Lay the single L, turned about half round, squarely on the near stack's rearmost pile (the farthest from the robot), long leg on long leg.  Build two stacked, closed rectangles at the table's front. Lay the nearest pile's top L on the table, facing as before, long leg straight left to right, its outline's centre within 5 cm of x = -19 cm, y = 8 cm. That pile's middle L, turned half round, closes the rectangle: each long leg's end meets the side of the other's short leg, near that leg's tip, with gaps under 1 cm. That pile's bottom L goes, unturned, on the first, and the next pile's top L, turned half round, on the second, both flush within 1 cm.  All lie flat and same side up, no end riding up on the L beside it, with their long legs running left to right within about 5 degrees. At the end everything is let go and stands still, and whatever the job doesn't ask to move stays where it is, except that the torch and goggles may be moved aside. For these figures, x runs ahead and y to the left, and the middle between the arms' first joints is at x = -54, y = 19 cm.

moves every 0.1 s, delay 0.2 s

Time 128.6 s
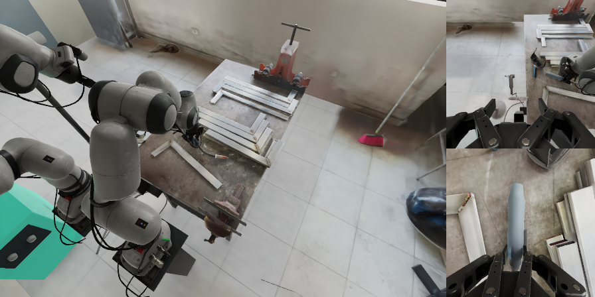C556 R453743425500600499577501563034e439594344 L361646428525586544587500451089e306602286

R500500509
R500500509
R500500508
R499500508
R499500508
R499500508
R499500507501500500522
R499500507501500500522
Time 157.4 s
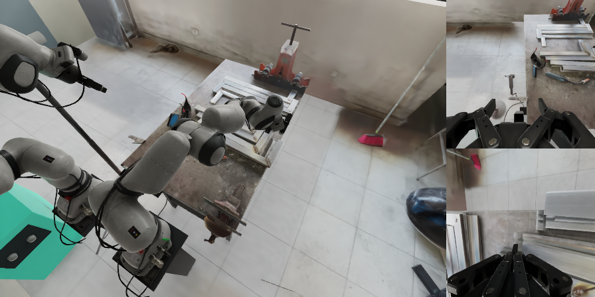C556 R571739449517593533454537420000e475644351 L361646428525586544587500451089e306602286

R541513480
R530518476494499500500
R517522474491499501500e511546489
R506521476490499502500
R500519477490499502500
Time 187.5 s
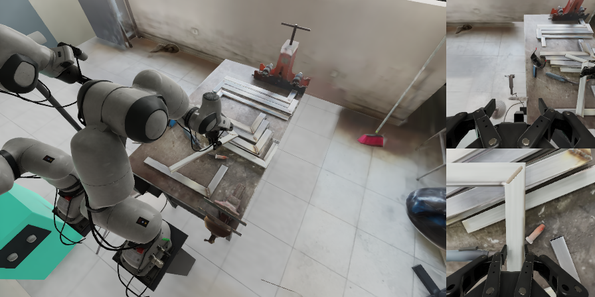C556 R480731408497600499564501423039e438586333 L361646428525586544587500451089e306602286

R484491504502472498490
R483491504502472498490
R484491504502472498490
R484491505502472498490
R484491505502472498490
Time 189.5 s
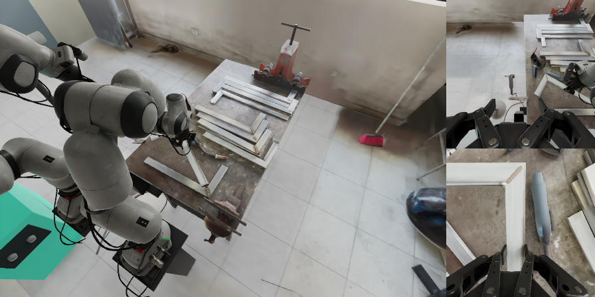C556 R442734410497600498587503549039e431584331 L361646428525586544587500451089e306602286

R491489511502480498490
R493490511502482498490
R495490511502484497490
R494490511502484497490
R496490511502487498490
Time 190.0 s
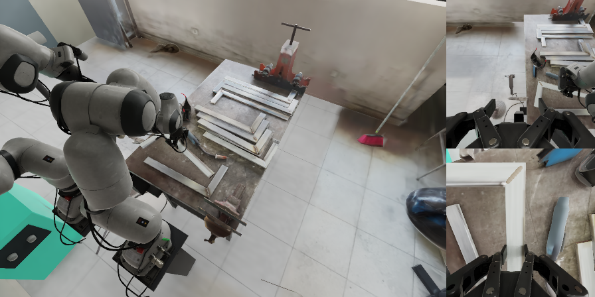C556 R434734411498600498569503572039e430583331 L361646428525586544587500451089e306602286

R496490511502489498490
R497491511502490498490
R497491512502490498490
R497491512502490498490
R497491512502491498490
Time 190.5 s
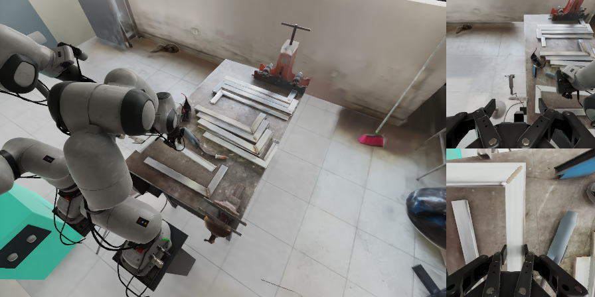C556 R430733412498600498556502583039e429583331 L361646428525586544587500451089e306602286

R500491512502493498490
R503491512502496498490
R505491511502498498490
R506491511
R506491511
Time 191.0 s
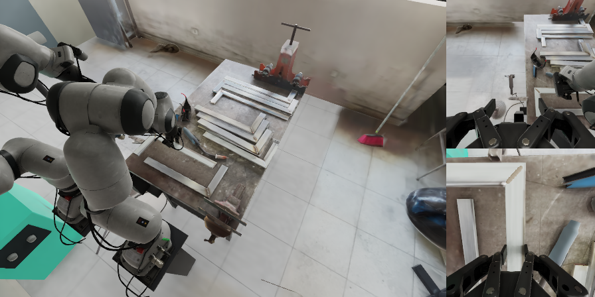C556 R427733412498600498550502586039e429583331 L361646428525586544587500451089e306602286

R506491511
R505492511
R505493509
R503495506
R501498502
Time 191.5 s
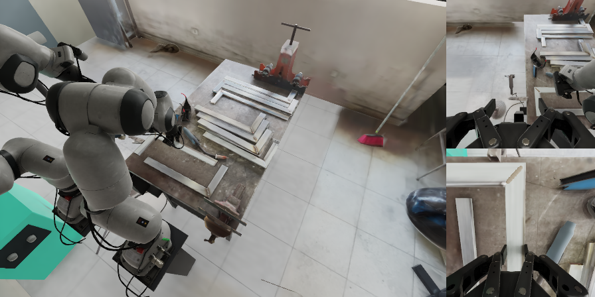C556 R428732414499600500549500587039e429583331 L361646428525586544587500451089e306602286

hold
R499501498
R498501498
R499501498
R500501498
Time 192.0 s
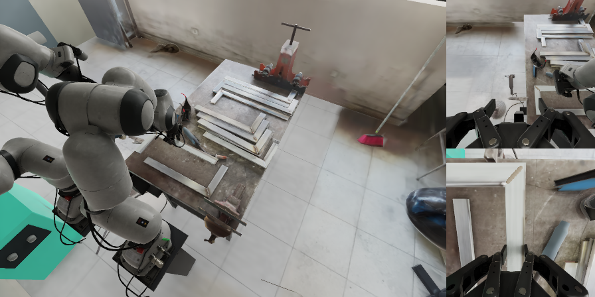C556 R429731416500600501549499587039e429583331 L361646428525586544587500451089e306602286

hold
hold
hold
R500512500
R499523499
R499523499
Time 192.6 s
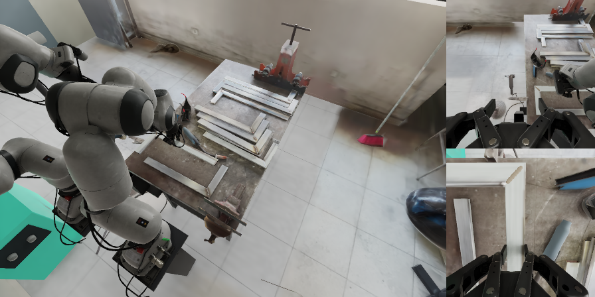C556 R429731415500600500550500587039e429583332 L361646428525586544587500451089e306602286

R499529500
R500530503
R500526504
R500524505
R499521506
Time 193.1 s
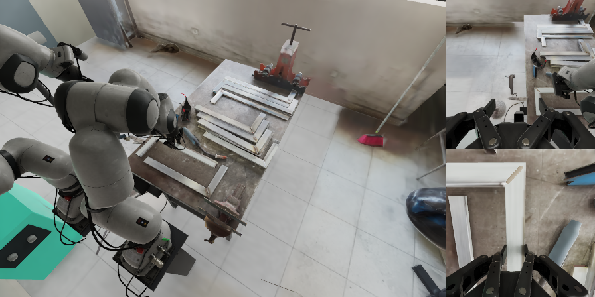C556 R429738413500600498549501587039e431586335 L361646428525586544587500451089e306602286

R499520507
R498519507
R498517507
R498513507
R499510506
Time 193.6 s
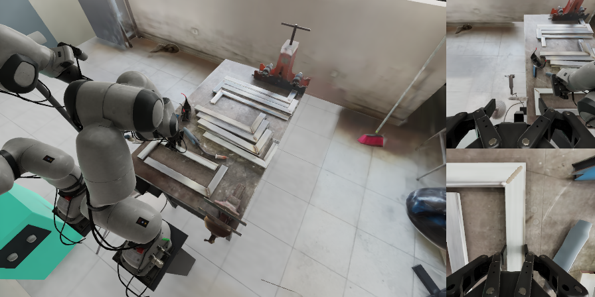C556 R429742413500600498550501587039e432588338 L361646428525586544587500451089e306602286

R499508506
R500507506
R501507505
R502507503
R503506500
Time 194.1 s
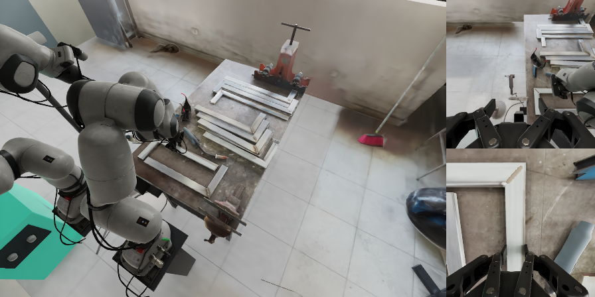C556 R429744414500600499550501587039e432589339 L361646428525586544587500451089e306602286

R505504499
R504504499
R503504500
R502504500
R501504500
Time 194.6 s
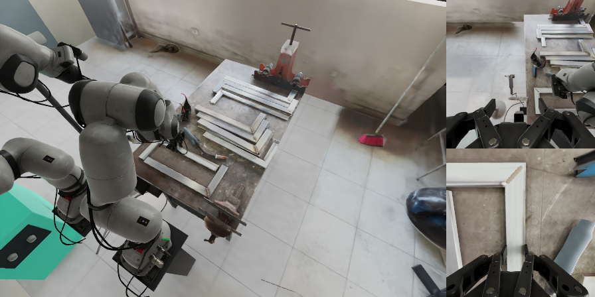C556 R430745414500600500550500587039e432590340 L361646428525586544587500451089e306602286

R501503500
R501503500
R501503499
R501502499
R500502499
R500502499
R500502499
R500502499
R500502499
R500502499
R500502499
R500502499500499500515
R500502498499500500515
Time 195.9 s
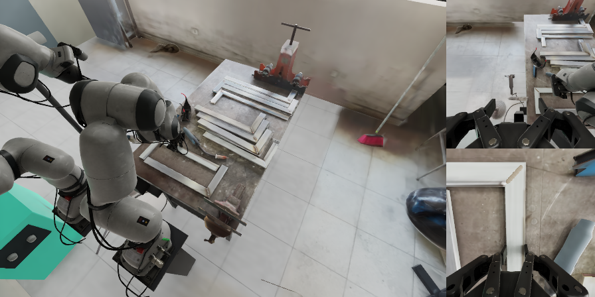C556 R430746414500600500550500587039e432590341 L361646428525586544587500451089e306602286

R500502498499500500515
R499501498499500501514
hold
R499497500
R499496501
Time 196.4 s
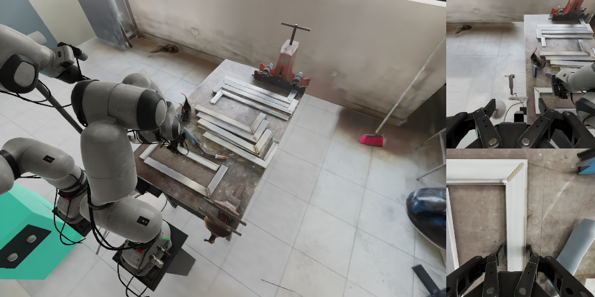C556 R431747413500600500549500587055e433590341 L361646428525586544587500451089e306602286

R499496501
R499496501
R499496501
R499497500
R500497500
R502485499499502500500
R503473498
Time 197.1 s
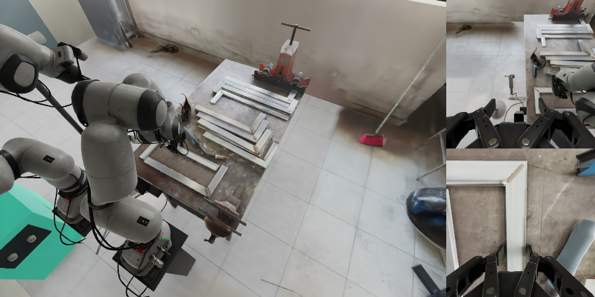C556 R430747414499600500549500587055e433590341 L361646428525586544587500451089e306602286

R513470495499510499500
R523471493499517499500
R530477489499523499500
R533483486499527499500
R534488484499529499500
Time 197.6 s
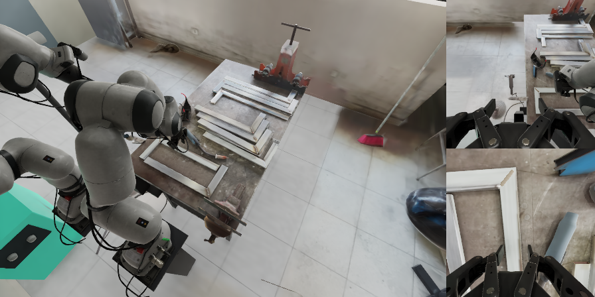C556 R434739415499600501557500582055e433587337 L361646428525586544587500451089e306602286

R533489483498529499500
R532490484498530499500
R531490485498530499500
R529491487499530499500
R529492487499530499500
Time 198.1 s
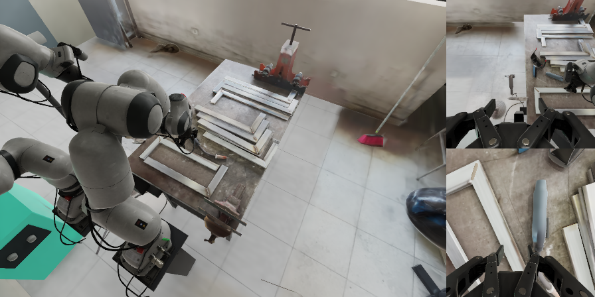C556 R447734413499600501581501559055e434585332 L361646428525586544587500451089e306602286

R528494488498530499500
R527495488498530499500
R527496490498530499500
R526497492498530499500
R526498494498530500500
